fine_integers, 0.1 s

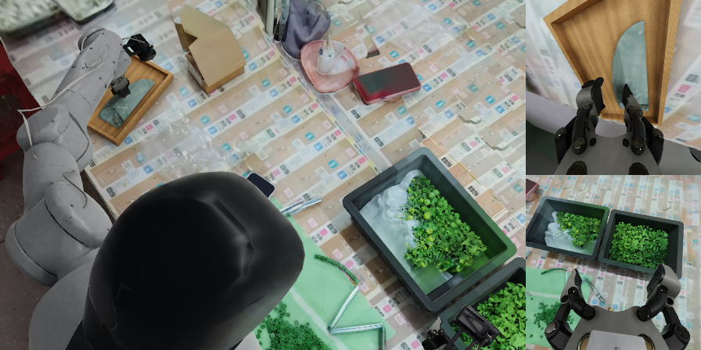R 454 -259 239, 81 8 -58, 12 -99 3, 121. L 320 736 44, 10 26 -96, 5 -97 -25, 30. Camera 13 -204 1451, 28 33 -90, 77 -64 0
45442,-25922,23870,-27588,-1861,-14201,12060,31981,73648,4425,-28776,-497,-1536,2960

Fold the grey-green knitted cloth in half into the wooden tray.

45442,-25922,23870,-27588,-1861,-14201,12060,31970,73671,6500,-28686,-526,-1806,3018
